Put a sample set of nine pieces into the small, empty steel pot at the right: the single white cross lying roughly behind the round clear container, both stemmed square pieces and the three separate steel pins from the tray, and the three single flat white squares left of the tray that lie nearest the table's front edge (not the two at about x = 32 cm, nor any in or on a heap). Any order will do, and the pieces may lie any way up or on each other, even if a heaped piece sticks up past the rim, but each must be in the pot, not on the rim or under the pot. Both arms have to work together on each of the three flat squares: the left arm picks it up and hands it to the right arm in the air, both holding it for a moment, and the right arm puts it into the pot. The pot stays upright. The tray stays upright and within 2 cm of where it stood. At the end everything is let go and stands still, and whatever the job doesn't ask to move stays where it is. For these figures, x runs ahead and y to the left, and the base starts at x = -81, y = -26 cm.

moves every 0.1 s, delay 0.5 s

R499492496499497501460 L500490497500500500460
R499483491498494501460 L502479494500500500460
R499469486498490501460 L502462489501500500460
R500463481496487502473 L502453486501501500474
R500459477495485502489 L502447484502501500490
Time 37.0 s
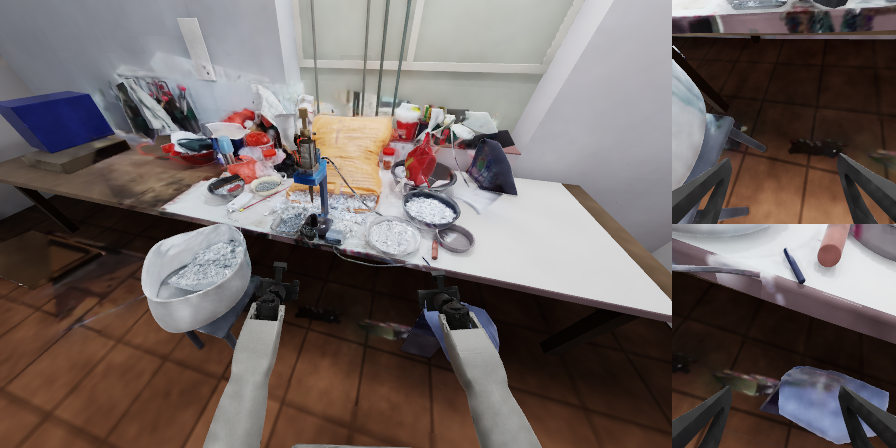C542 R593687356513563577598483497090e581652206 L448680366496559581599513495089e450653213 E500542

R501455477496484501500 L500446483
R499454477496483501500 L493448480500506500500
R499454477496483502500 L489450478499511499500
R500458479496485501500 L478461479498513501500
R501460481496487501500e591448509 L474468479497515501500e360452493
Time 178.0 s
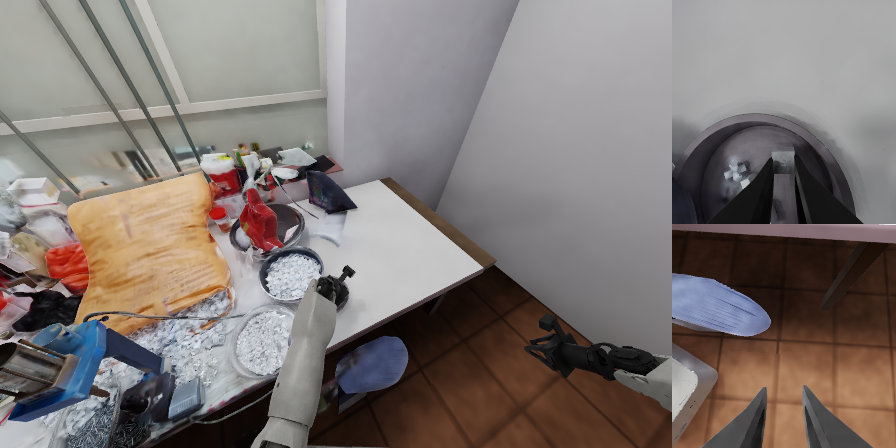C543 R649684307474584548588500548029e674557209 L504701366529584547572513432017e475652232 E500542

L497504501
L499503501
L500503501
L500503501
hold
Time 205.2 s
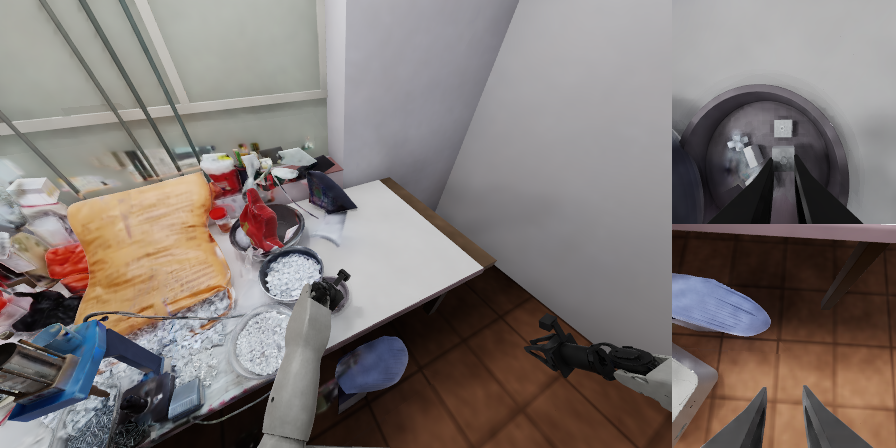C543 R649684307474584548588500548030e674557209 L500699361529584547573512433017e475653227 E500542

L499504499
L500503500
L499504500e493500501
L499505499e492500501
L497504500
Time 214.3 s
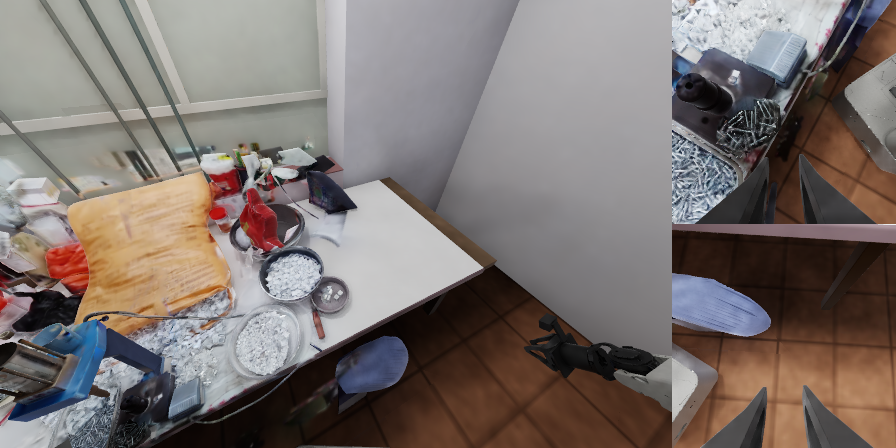C543 R649684307474584548588500548030e674557209 L364684244531583547584499446026e430630149 E500542

L470502505495517511500
L477502510496517510500e473495513
L481503511497517509500e478497515
L483503512497517508500
L487504513496518508500
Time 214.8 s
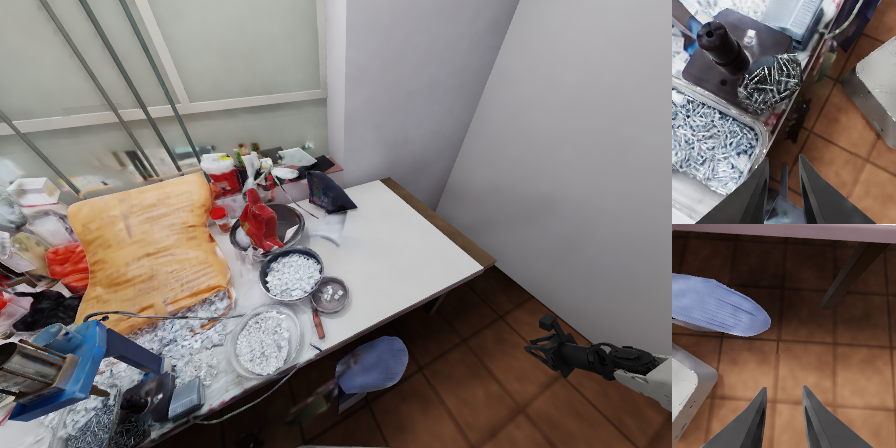C543 R649684307474584548588500548030e674557209 L350686240526588540578506437026e423629151 E500542

L484501514496518509500
L484500515497518509500
L485502514497518509500e483497515
L486503513497518508500e485499516
L487502515497517508500
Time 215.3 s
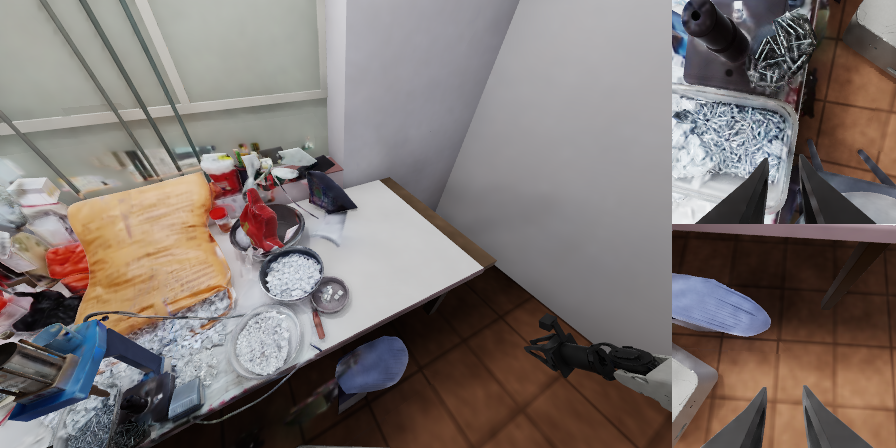C543 R649684307474584548588500548030e674557209 L342689245523593527554511416026e410626157 E500542

L488504515496517508500
L485501515496518509500
L487504514496516508500
L491506513497512507500
L494507510497509505500
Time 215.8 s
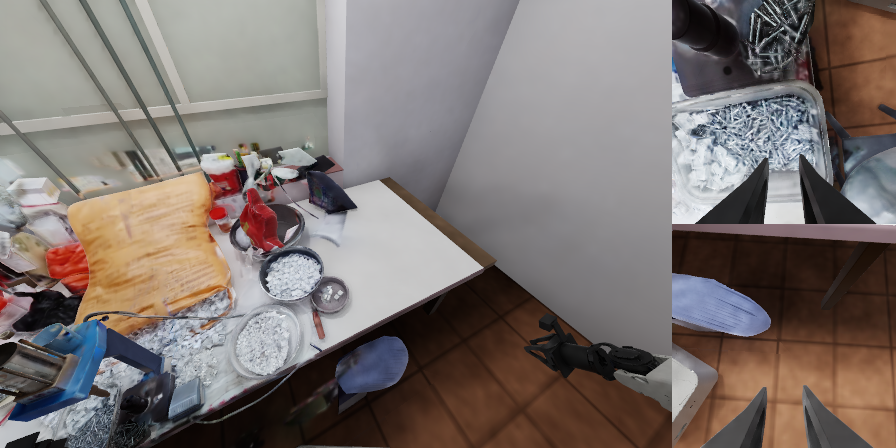C543 R649684307474584548588500548030e674557209 L336691251516597517523513404026e401623163 E500542

L496503505498505503500
L498503503498502502500
L500504504
L499505505499501502500
L500506505499502502500e493494503
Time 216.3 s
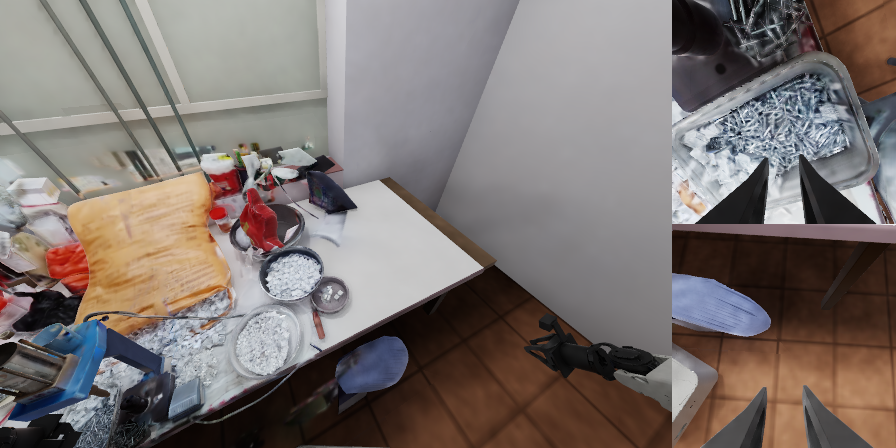C543 R649684307474584548588500548030e674557209 L332694257506599508498508400026e395621168 E500542

L500505504498501502500e492493503
L498502503
L497501500
L498500499
hold
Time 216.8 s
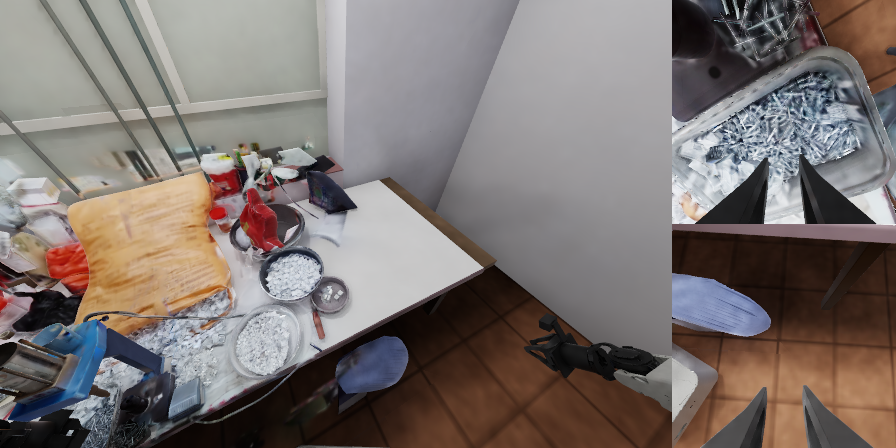C543 R649684307474584548588500548030e674557209 L333698259504600506494507400026e393621170 E500542

hold
hold
L499504500498501501494
L500508499498501502494
L500509500498501501500
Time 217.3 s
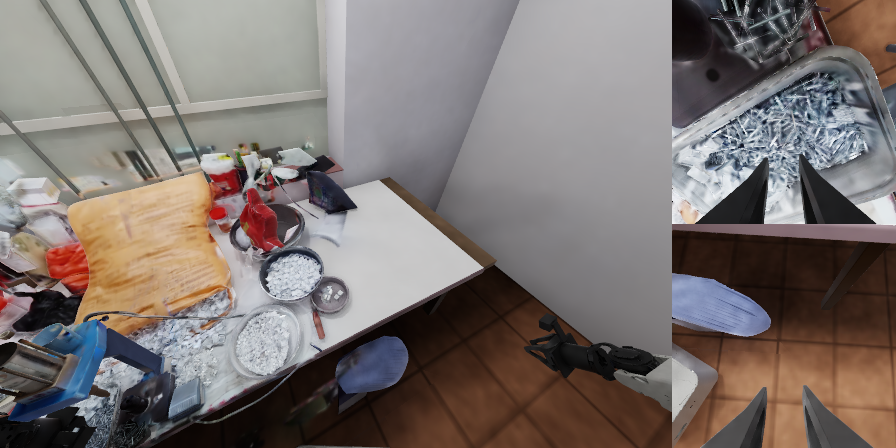C543 R649684307474584548588500548030e674557209 L332699260503600505494505400026e392620170 E500542

L500505500
L500505499498500501500
L499504500e495495501
L500506500498501501500e495495501
L499506499
L499503498
L500501498
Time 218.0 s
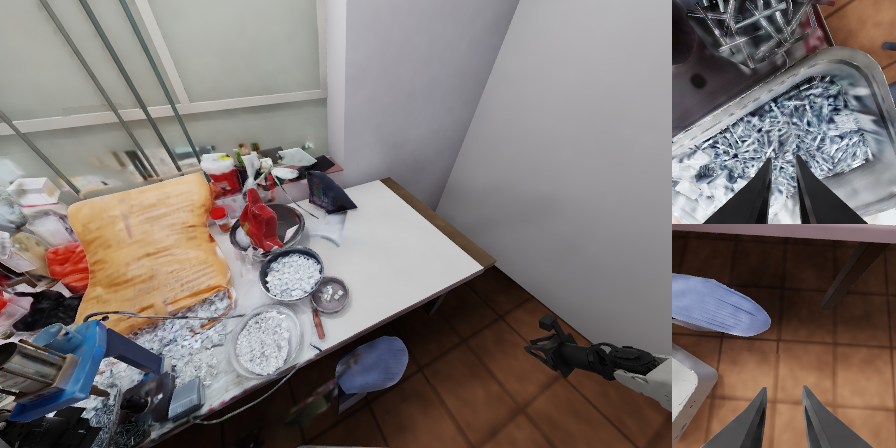C543 R649684307474584548588500548030e674557209 L332702259501600501493501400020e392620172 E500542

hold
hold
L499500500
L499501500500499501500
hold
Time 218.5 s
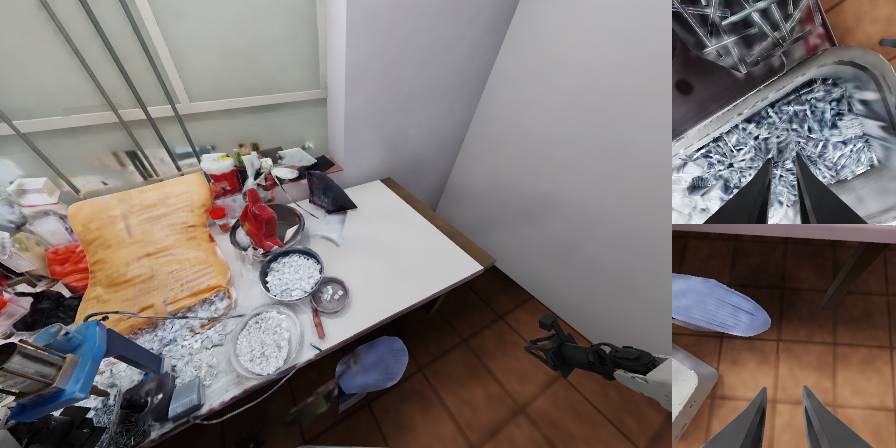C543 R649684307474584548588500548030e674557209 L333705259500600500492500400020e391619172 E500542

L500501500
L500501501
L500501500
L500501500
L501501500
L500501500
L500502500
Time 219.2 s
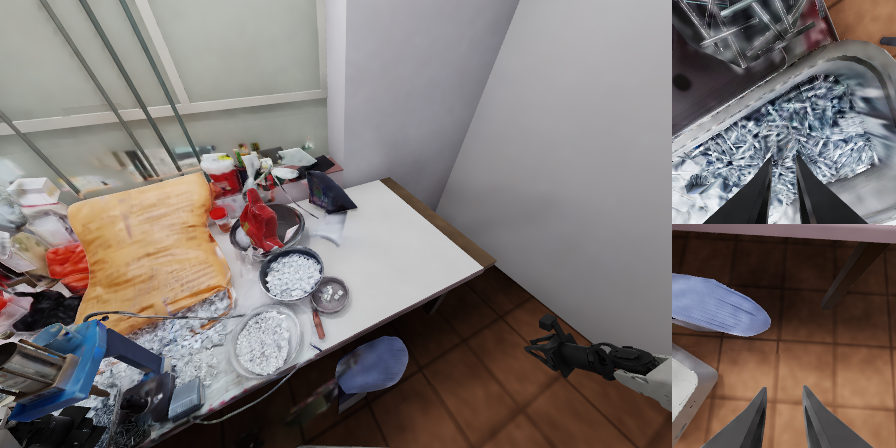C543 R649684307474584548588500548030e674557209 L332705259499600500492500400020e391620172 E500542

hold
hold
L500501500e496496500
Le496495500
L500502500
L500500500
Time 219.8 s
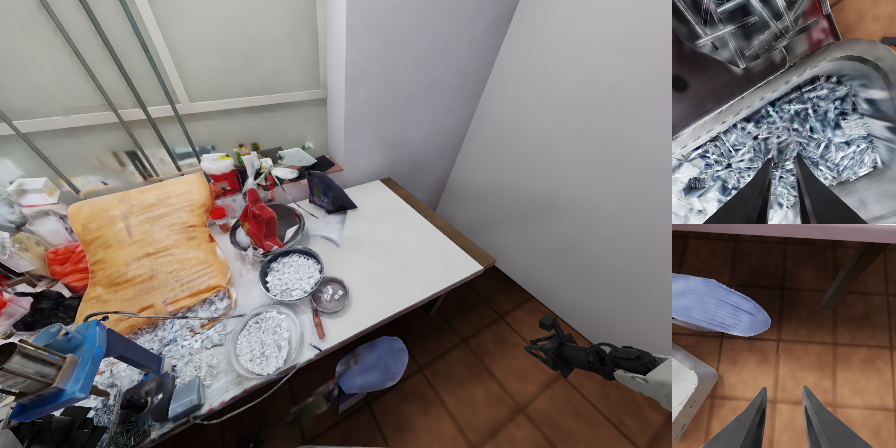C543 R649684307474584548588500548030e674557209 L332706259499600500492500400020e391620173 E500542

hold
hold
hold
L501503499500500500480
L501504499500500500480
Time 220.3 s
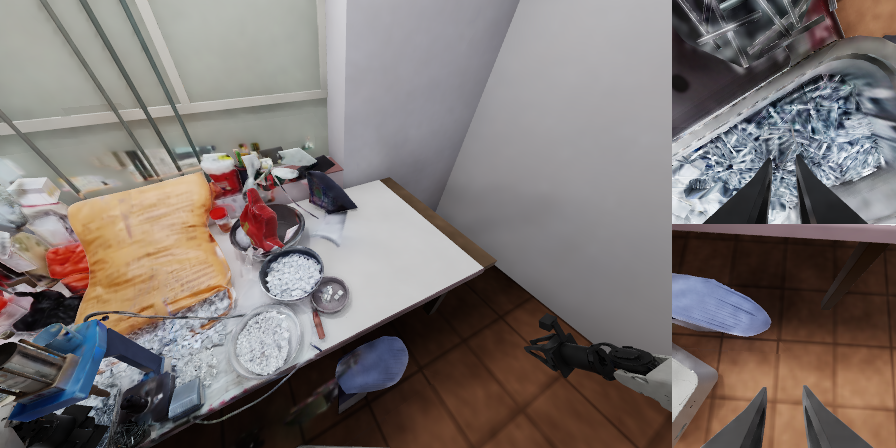C543 R649684307474584548588500548030e674557209 L332706260499600500492500400020e390619173 E500542

L501504498499500500493
L500503497
L500503496
L500503496
L501494496500500499500
L501484497501499498500
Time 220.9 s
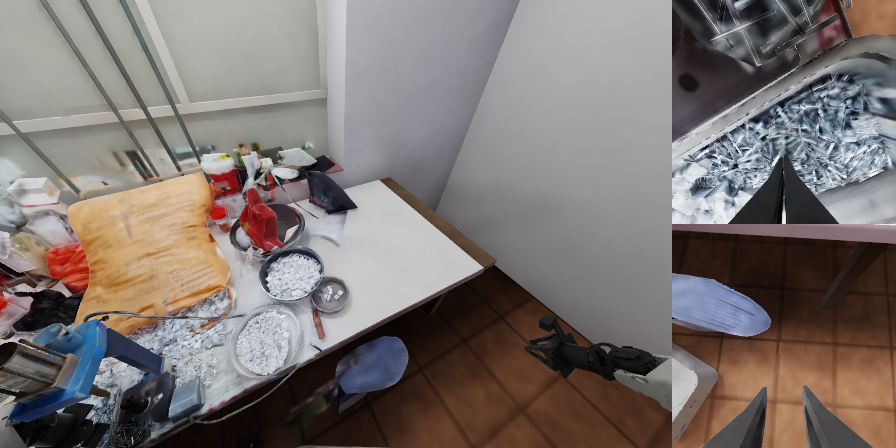C543 R649684307474584548588500548030e674557209 L332706261499600501492501400001e390619173 E500542

L502479496502499497500
L501477500504499497500
L502486500503500498500
L502496498
L502500498
L502500499
hold
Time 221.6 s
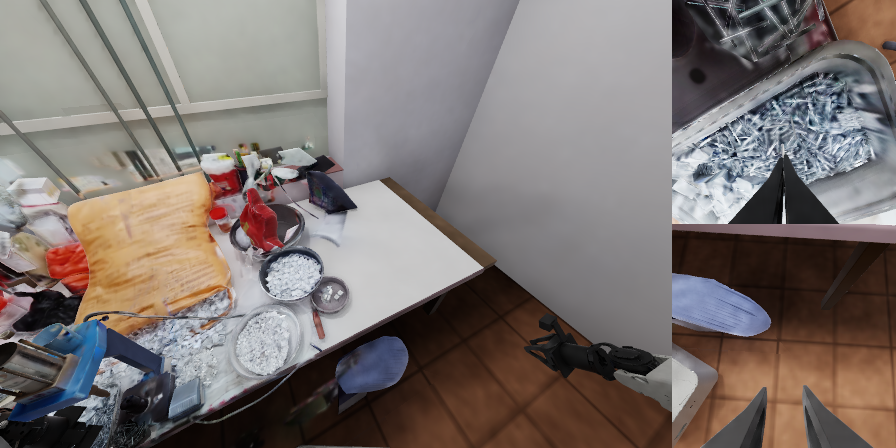C543 R649684307474584548588500548030e674557209 L332700260502600503494504400001e390618171 E500542

hold
hold
hold
hold
hold
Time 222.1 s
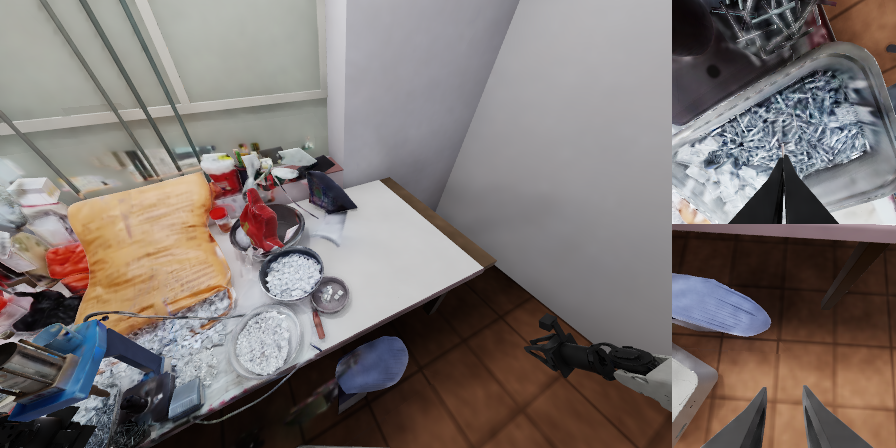C543 R649684307474584548588500548030e674557209 L332699260503600505494505400001e390617169 E500542

hold
L499489496502498498509
L498480491504497496500
L501479486505491494500
L505484483504486493500
L512492483504483491500e526516489
L514496483503482491500e530521493
L516499487504481491500
L516496491505481491500
L513495489504481492500
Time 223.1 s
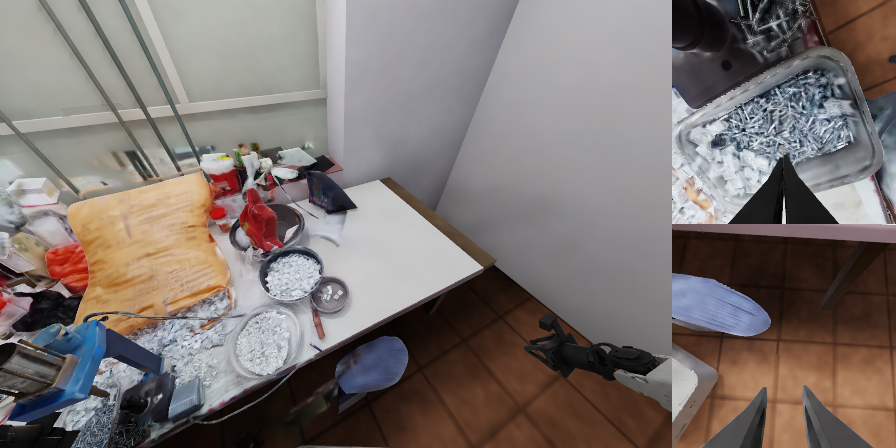C543 R649684307474584548588500548030e674557209 L332691256509599512506511401001e393617165 E500542

L512494488503481492500
L514496487503482491500
L515497487504482491500
L515496488504482491500
L517495489504482491500
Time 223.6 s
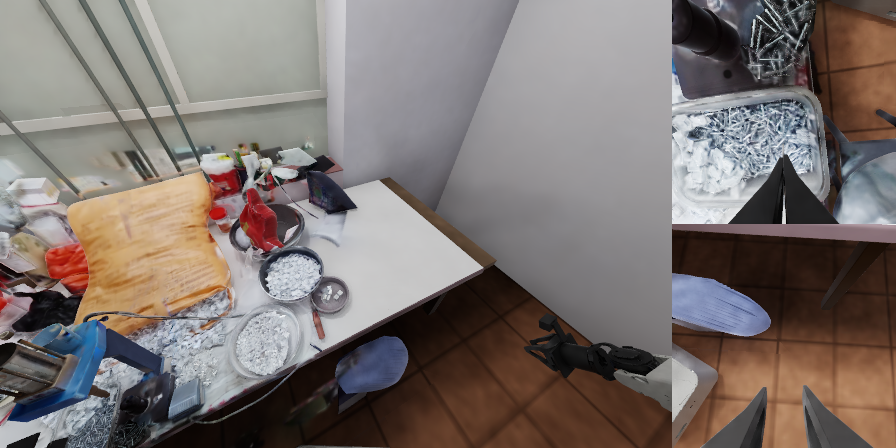C543 R649684307474584548588500548030e674557209 L338689249519596521538513408001e405624160 E500542

L520495492504482490500
L522495493504482490500
L530496498504484489500
L537495502505485489500
L527496504504490493500
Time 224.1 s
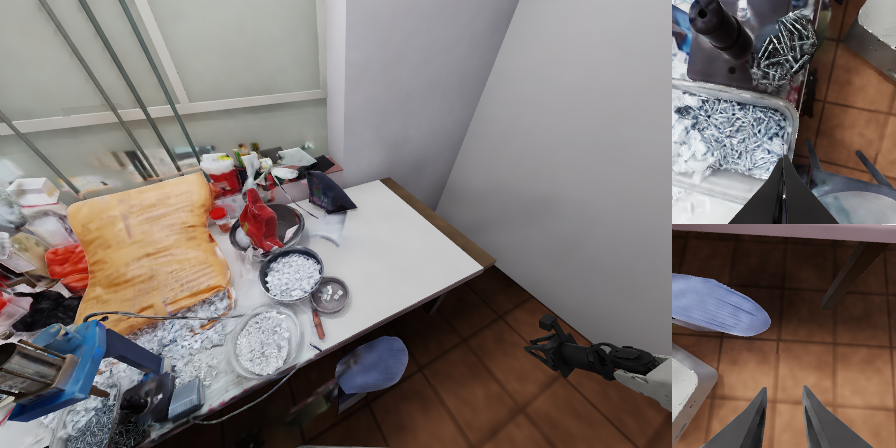C543 R649684307474584548588500548030e674557209 L344687242524591533566510426001e416628156 E500542

L526498510503497495500e514500495
L527498516502502496500e506498495
L532495521502504497500
L521496514502503498500
L521497516502504498500
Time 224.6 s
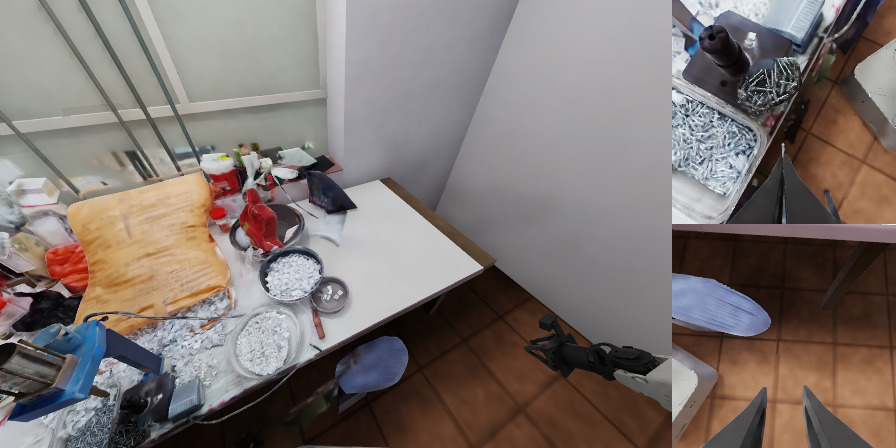C543 R649684307474584548588500548030e674557209 L358685241528584546584501445001e429632153 E500542

L526500519502506498500
L531499524502508498500e498499501
L522498519502506499500e496497499
L519497516501506499500
L520496518501507500500
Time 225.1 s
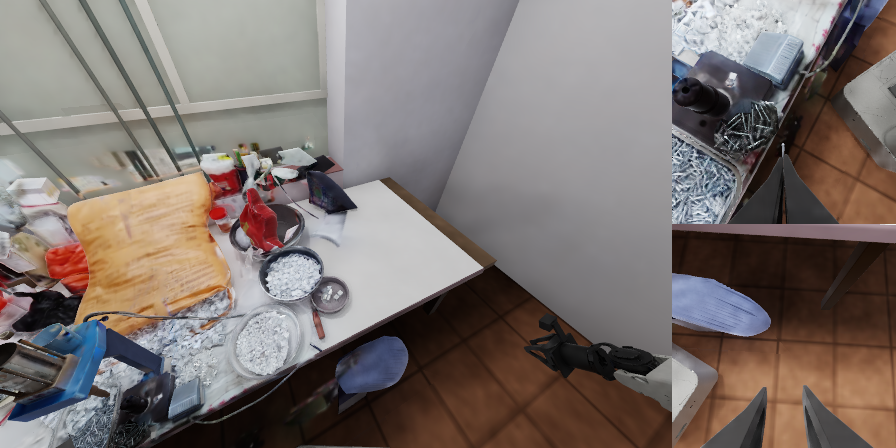C543 R649684307474584548588500548030e674557209 L369684247534582547582499442001e434633151 E500542

L527496524502508499500
L522498519501506499500
L519497519502505500500e493499503
L521498521501506500500e491498503
L526498523501507500500
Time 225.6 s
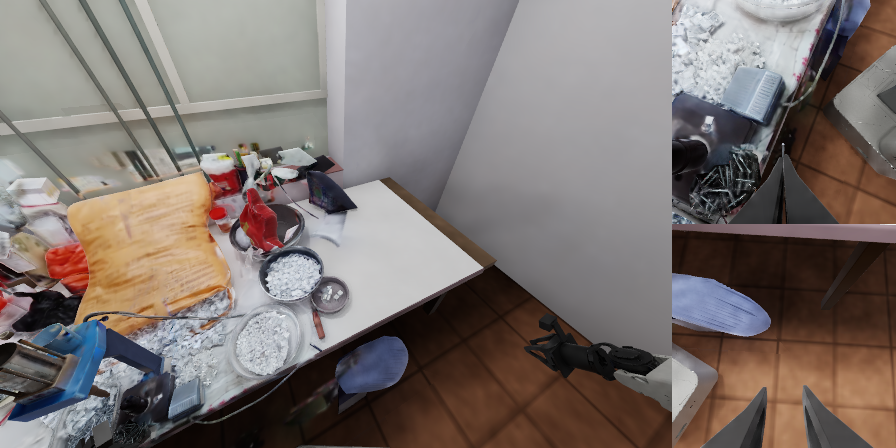C543 R649684307474584548588500548030e674557209 L382684256541580544574499433001e434634152 E500542

L519497517501504499500
L518497519501502500500
L522499522501502500500e496502507
L527499527501503500500e495503508
L519497520
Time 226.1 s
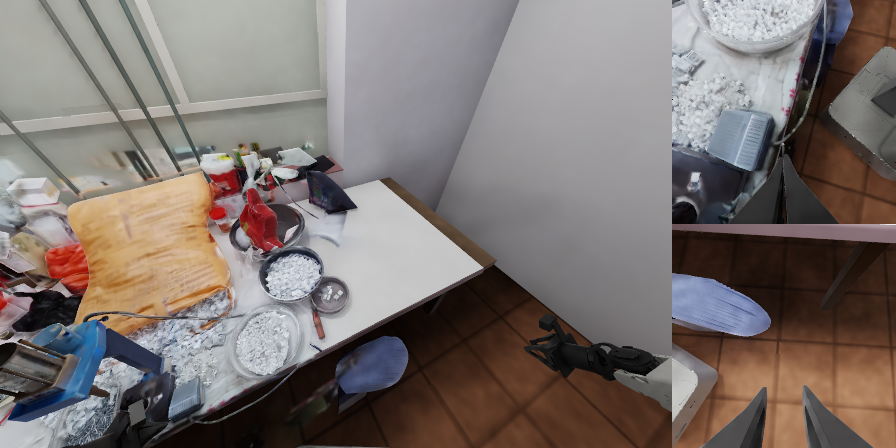C543 R649684307474584548588500548030e674557209 L395685265547578540566499425001e432634154 E500542

L515496521
L518499524501499503500
L527500528
L520497522
L517498521501499501500
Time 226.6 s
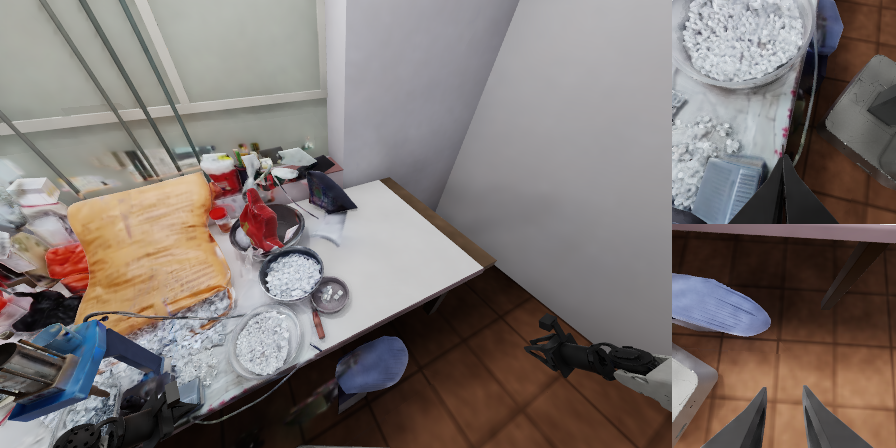C543 R649684307474584548588500548030e674557209 L408685275551577539562499422001e433637158 E500542

L519500523
L527500527500498501500
L521498522
L517497521e500505512
L520500523500499501500e499505514
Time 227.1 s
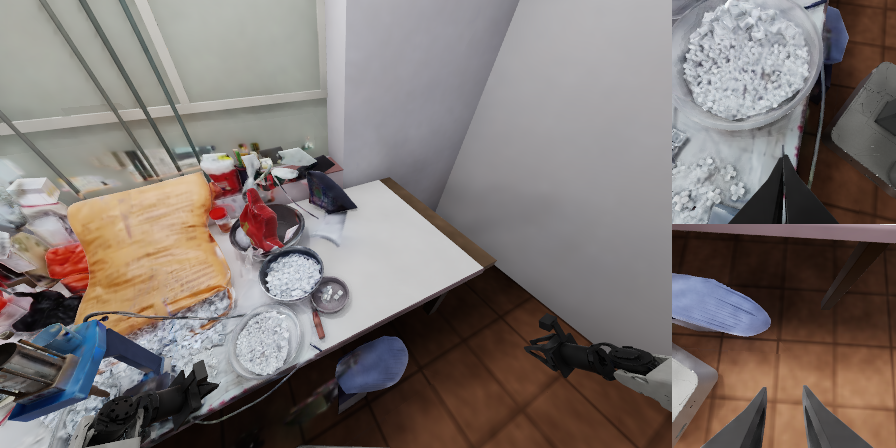C543 R649684307474584548588500548030e674557209 L416685285547578541563502423001e434640163 E500542

L525501527500499502500
L518498522
L516497522
L520500523500498502500
L527501527
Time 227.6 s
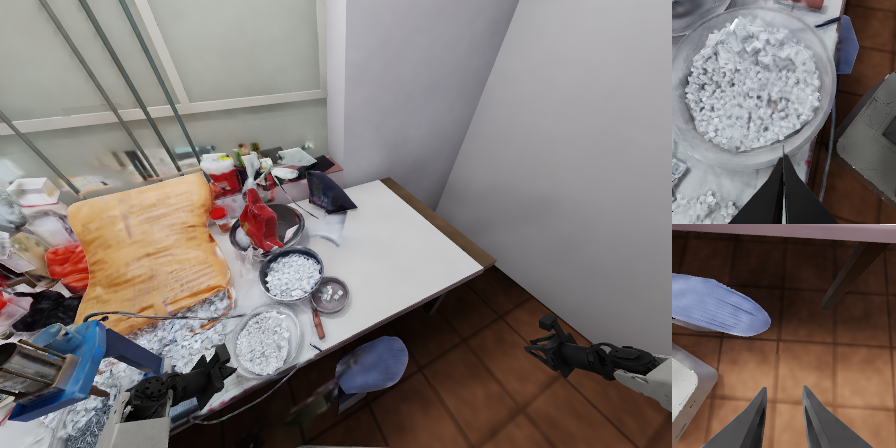C543 R649684307474584548588500548030e674557209 L427687294545579541565502424001e437644169 E500542

L521498521
L516499521500498501500
L517502523500497502500
L527503526
L522499521e503505517
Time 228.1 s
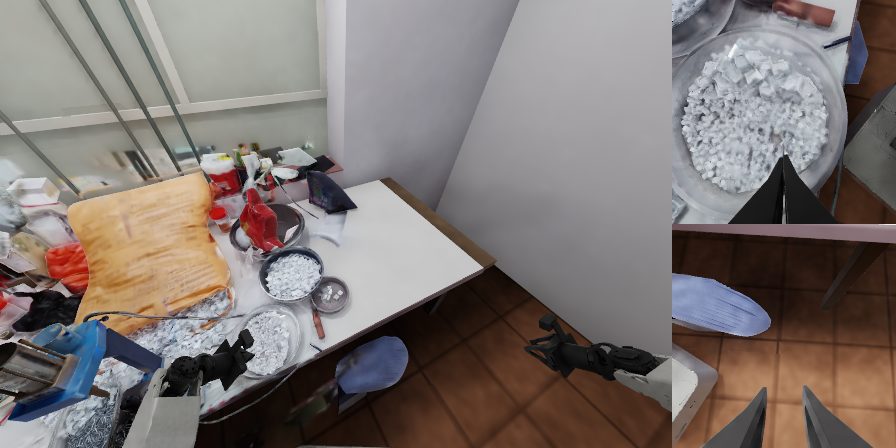C543 R649684307474584548588500548030e674557209 L440688305543580542565505424001e439647175 E500542

L516499521500499501500e502504518
L518502523499498502500
L522503527500498502500
L520498522
L519499521500499500500
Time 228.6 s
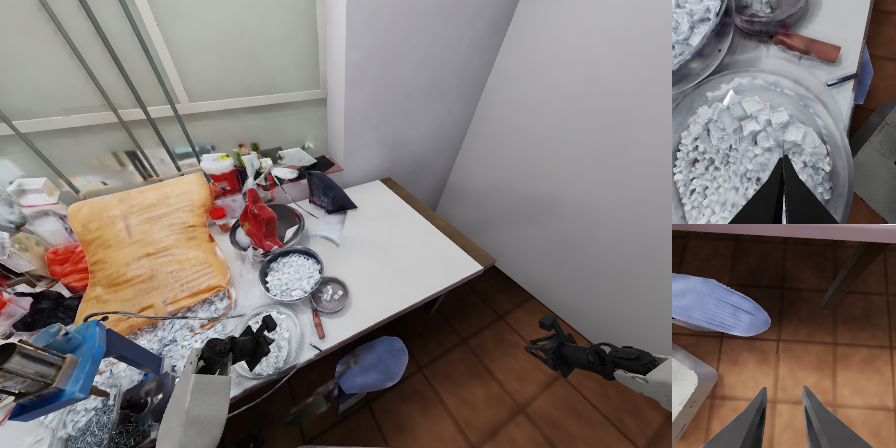C543 R649684307474584548588500548030e674557209 L451688316541580543566506426001e444650184 E500542

L520502523499498502500
L524503527
L521498521
L518498521501498500500
L519502524500497502500
